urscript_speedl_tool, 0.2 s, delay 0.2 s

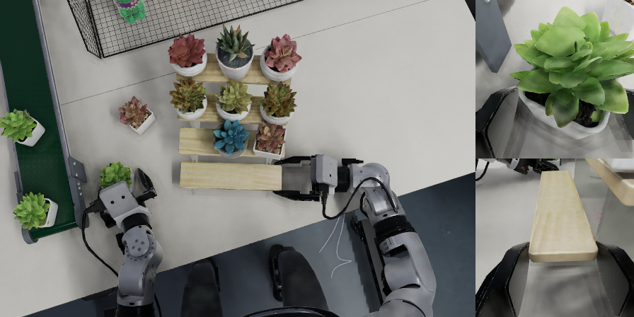R 80 786 147, -98 19 5, 5 1 100, 51. L -232 810 145, -41 44 80, 90 2 44, 76. Camera 825, 0 97 23, 100 0 0

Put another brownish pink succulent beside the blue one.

speedl(in_tool([0.000, 0.000, 0.000, 0.00, 0.00, 0.00]), a=5) # right
rq_move(228) # right
speedl(in_tool([0.108, 0.012, -0.080, 0.01, 0.11, -0.01]), a=5) # left
rq_move(0) # left
